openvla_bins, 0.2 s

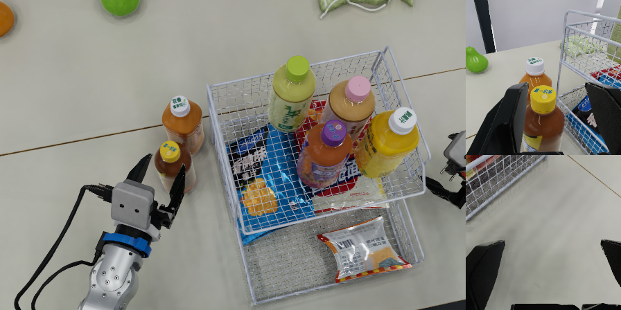R 343 5 933, -48 -32 82, 62 -78 6, 82. L -96 15 785, 32 -85 42, 95 30 -13, 47. Camera 942, 0 -34 -94

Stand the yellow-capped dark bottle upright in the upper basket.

128 128 128 128 128 128 255 126 130 132 128 128 128 147
